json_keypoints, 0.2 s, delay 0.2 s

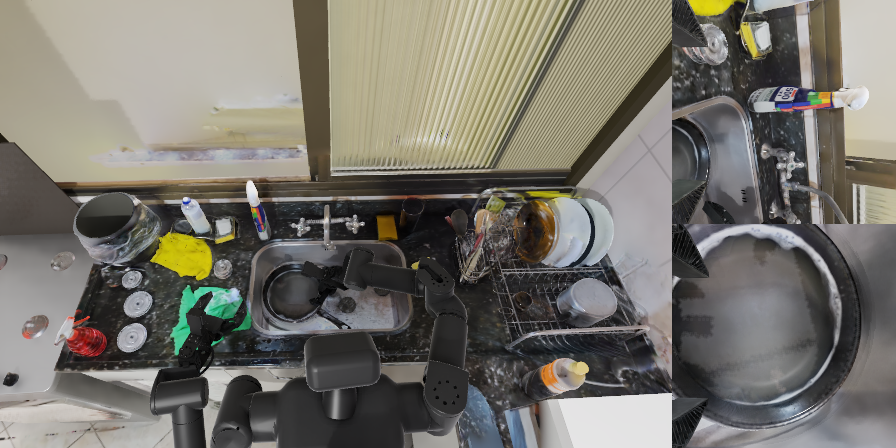R 481 75 78, 19 45 -87, 96 -27 6, 100. L 370 331 316, 91 -27 -30, -28 -96 1, 108. Camera -93 9 1408, 55 -2 -84, -4 -100 0
{"right": {"points": [459.0, 20.9, 182.8, 423.5, 91.8, 74.5, 539.1, 59.1, 82.0]}, "left": {"points": [260.2, 363.1, 352.0, 351.8, 269.2, 316.0, 387.8, 392.0, 315.0]}}

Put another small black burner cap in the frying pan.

{"right": {"points": [464.2, -22.6, 188.0, 423.7, 28.7, 70.8, 540.4, 2.8, 80.6]}}
